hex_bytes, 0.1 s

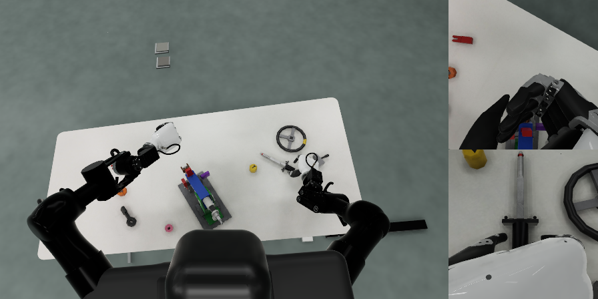R 264 1199 462, -50 81 31, 51 -1 86, 44, tips -36 114 223, -29 172 204, -40 120 159, -60 125 150, -80 130 142. L -223 996 483, -12 96 27, 82 -5 58, 43, tips 36 115 225, 30 174 207, 41 123 159, 61 128 151, 82 135 145. Camera 1224, -1 91 41, 100 2 0

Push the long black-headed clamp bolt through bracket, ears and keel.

7FD80883980080080084D80080080080080080080080080080080080080080080080080080080080080080A800800800800800800800800800800800800800800800
